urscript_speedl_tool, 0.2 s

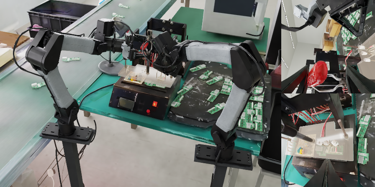R 102 685 1144, -10 68 73, 88 40 -25, 0. L 21 614 1193, 98 17 9, -14 96 -25, 59. Camera 883, 0 58 82, 100 0 0

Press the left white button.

speedl(in_tool([0.006, -0.015, 0.031, 0.03, 0.04, 0.05]), a=5) # right
rq_move(255) # right
speedl(in_tool([0.000, 0.000, 0.000, 0.00, 0.00, -0.01]), a=5) # left
rq_move(104) # left
